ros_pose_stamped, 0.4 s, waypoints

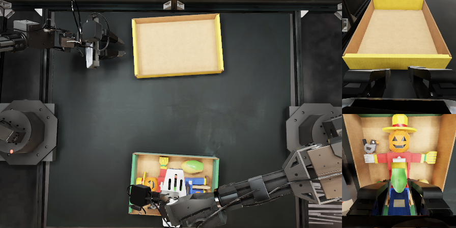R -168 -11 69, 0 1 -100, 100 -7 0, 32. L 273 166 46, 6 -86 -51, -100 -8 1, 24. Camera 1 3 847, 7 0 -100, 1 -100 0
right_pose: {position: {x: -0.1684, y: -0.0109, z: 0.0687}, orientation: {x: -0.730, y: -0.684, z: -0.003, w: 0.006}}
right_gripper: {position: 0.0317}
left_pose: {position: {x: 0.2728, y: 0.1661, z: 0.0459}, orientation: {x: 0.638, y: -0.588, z: 0.362, w: 0.341}}
left_gripper: {position: 0.0244}

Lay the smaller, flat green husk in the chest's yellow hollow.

right_pose: {position: {x: -0.1661, y: -0.0106, z: 0.0474}, orientation: {x: -0.731, y: -0.683, z: -0.001, w: -0.002}}
right_gripper: {position: 0.0195}
left_pose: {position: {x: 0.2726, y: 0.1661, z: 0.0459}, orientation: {x: 0.638, y: -0.588, z: 0.361, w: 0.342}}
left_gripper: {position: 0.0235}
